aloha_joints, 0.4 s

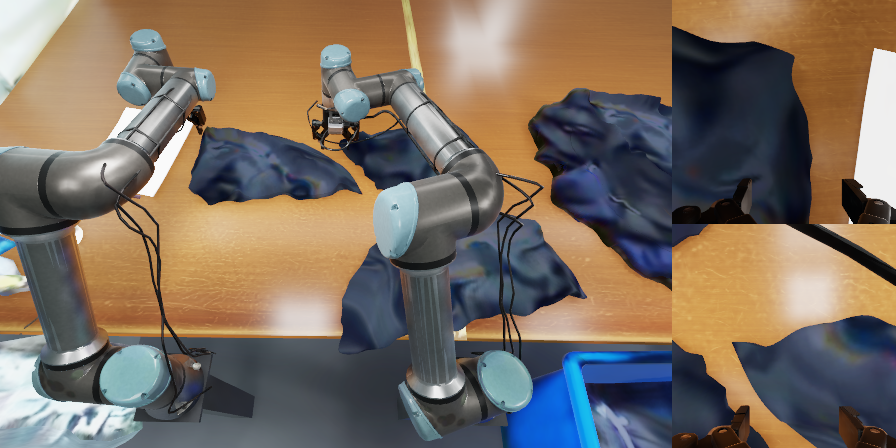R joints 108 -50 58 -98 -90 19, 683 -25 176, -1 -1 -100, 2 100 -1, 75. L joints 86 -53 65 -103 -90 -2, 747 458 170, 1 1 -100, 4 100 1, 75. Camera -100 -21 1004, 51 -1 -86, 1 -100 1
[1.501, -0.925, 1.142, -1.792, -1.568, -0.031, 0.86, 1.883, -0.867, 1.021, -1.714, -1.579, 0.329, 0.85]

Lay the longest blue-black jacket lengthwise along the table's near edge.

[1.501, -0.925, 1.142, -1.793, -1.568, -0.031, 0.85, 1.634, -1.075, 1.325, -1.814, -1.581, 0.011, 0.85]
